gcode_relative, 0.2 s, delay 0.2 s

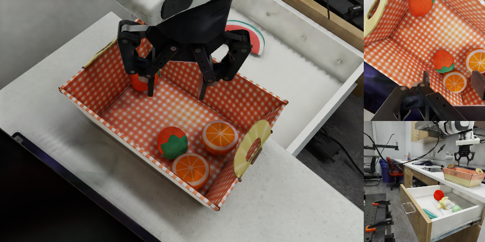R 761 64 137, 14 1 -99, -74 67 -10, 60. Camera 921 239 519, -32 -32 -89, -74 67 2

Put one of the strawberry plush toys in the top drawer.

G91 G1 X0.1 Y-0.6 Z0.2 A-0.2 B-0.1 C-0.1 S59.1
